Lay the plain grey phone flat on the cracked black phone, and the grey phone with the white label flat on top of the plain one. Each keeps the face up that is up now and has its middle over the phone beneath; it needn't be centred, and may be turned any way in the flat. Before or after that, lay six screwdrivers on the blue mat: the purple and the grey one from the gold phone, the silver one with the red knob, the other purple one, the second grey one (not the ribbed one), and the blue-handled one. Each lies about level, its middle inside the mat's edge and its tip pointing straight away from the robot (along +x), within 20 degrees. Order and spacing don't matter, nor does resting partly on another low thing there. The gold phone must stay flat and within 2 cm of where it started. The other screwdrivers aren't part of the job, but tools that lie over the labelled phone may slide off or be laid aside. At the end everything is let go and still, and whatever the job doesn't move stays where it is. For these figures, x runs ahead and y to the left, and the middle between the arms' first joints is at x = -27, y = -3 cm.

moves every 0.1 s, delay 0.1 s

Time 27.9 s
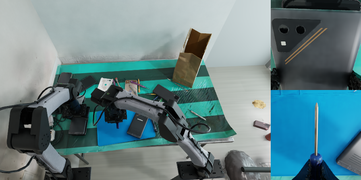C556 R474703336500600502599500515011 L423714345496600496600504501080

R484509485504507499490 L503505506503502495490
R490507496504506499490 L503503506503502496490
R493510504505506500490 L503503505502501496490
R495511508505505501490 L503503504501501496490
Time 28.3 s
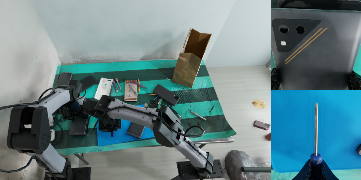C556 R469707328502600501599498511011 L423716345497600498600503501080

R496509508505504501490 L503503504501501496490
R497509508505502501490 L503502503501501496490
R496508508505501502490 L503501503501501496490
R498506509504501501490 L503501503501501496490
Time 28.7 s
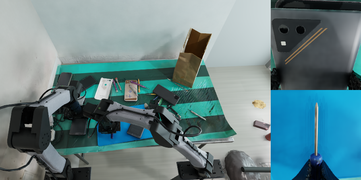C556 R469713327502600502600498508011 L423717346497600498600503501080

R498501510504501502490 L503500503501501496490
R497499511504501502490 L503501503501501496490
R499500510504501501490 L503501503501501496490
R499500510504501501490 L503501503501501496490
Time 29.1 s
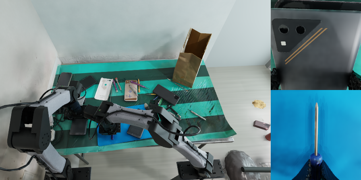C556 R468716327501600502600499508011 L423717346497600498600503501080

R500501509504501501490 L503500503501501496490
R500502509504501500490 L503501503501501496490
R500499509504501500490 L503501503501501496490
R500498509504501500490 L503501503501501496490
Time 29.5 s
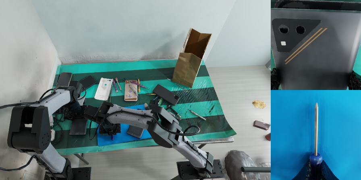C556 R468717327501600503600499508011 L423717346497600498600503501080

R500498509504501500490 L503500503501501496490
R500498509504501500490 L502500502
R500498509504501500490 L502500501
R500498509504500500490
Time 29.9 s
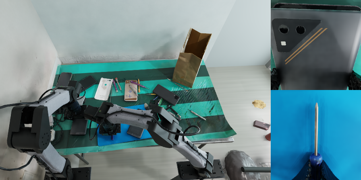C556 R468717327501600503600499508011 L424718347500600499600500500080

R501498509503500500490
R501498508
R501498508
R500498507
R500498507
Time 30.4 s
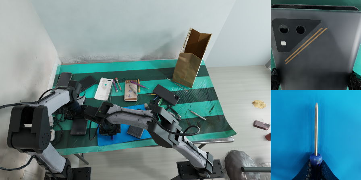C556 R468717327501600503600499508011 L424718347501600499600499500080

R500498506
R500498506
R500498506
R500498506
R500498505
R500498505
R500498505
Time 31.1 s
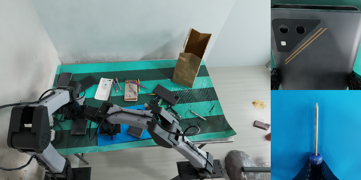C556 R468717327501600504600498509011 L424718347501600499600499500080

R500498505
R499499495
R497499487495499501490
R497499486495499501490
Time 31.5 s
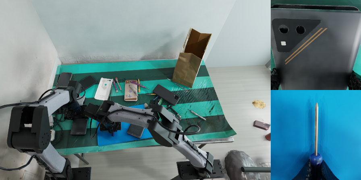C556 R469717333501599510600498507011 L424718347501600499600499500080

R497499487495499501490
R497499488495499501520 L500499500499500501515
R498499489496499500520 L500499500499500501515
R499493491497499500516 L500499500500500501513
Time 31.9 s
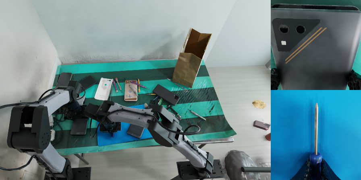C556 R468717332500600508600499507022 L424718346501600499600499500087

R501488494
R503477497 L500494502
R505467499 L500488502
R512464499 L500475502
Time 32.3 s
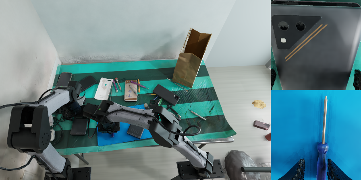C556 R466713330498600507600501508030 L424718346501600498600499500094

R521466498499499496500 L501463504
R537471498498496495500 L505461504
R545466502499494497500 L509464501502501500500
R548464503499493500500 L511473498
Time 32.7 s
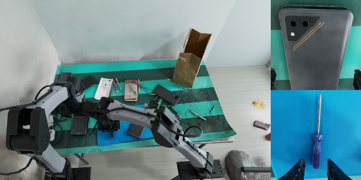C556 R469708329501600505599498511030 L424710347501600498600499500094

R550466507500493501500 L522478496500503500500
R550473508500492501500 L530480496501504500500
R550480507500491501500 L537480497502504499500
R534485507501492502500 L527483499503501499500
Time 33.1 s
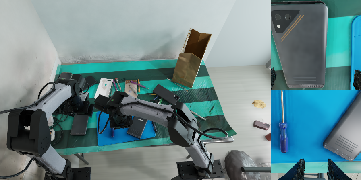C556 R485701330504600503598496517030 L431705346500600496600500494094

R532485508502492504500 L529485500503501499500
R533485508502491505500 L534488499503501499500
R543484507501491504500 L543488499503503499500
R531484509502493505500 L534491500503502499500
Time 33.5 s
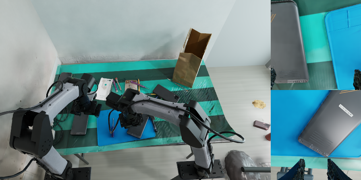C556 R496699331505600500597495525030 L441703345500600497599500489094

R531484509503493505500 L533494500501501500500
R534487507502491504500 L536497499500501500500
R544488505502490503500 L543498499500503500500
R534488507502493503500 L534500499
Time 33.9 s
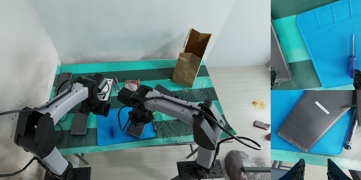C556 R507696333504600500595496532030 L452701345500600499599500483094

R534487506503492504500 L533500499500501500500
R536489505502491503500 L535500499500501500500
R545490503501490502500 L544499499500503500500
R535489505502492502500 L535500498
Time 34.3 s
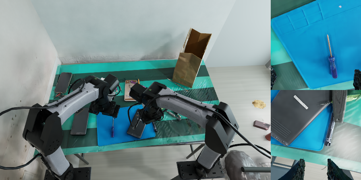C556 R518694335503600500592497538030 L464700344500600499598500478094

R536490502501491502500 L534500498499502500500
R540491499500490501500 L535500497499502500500
R548492497499490500500 L544500498499503500500
R540491497500492500500 L535501496
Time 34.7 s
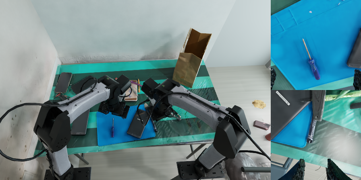C556 R528691338501600501589499545030 L475700344500600500596500473094

R535492495499492500500 L534502496499502501500
R534494493499491500500 L535503496499502501500
R537494493498491499500 L541503497499503501500
R537494493498493499500 L544506494499505501500
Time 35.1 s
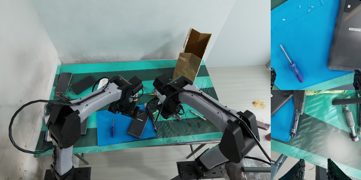C556 R538690340501600501586499550030 L487699344500600500595500468094

R531494492499493500500 L538507493499504501500
R524496490499494500500 L527507495
R520497489498495500500 L521509496499501501500
R516496490499496500500 L518510497
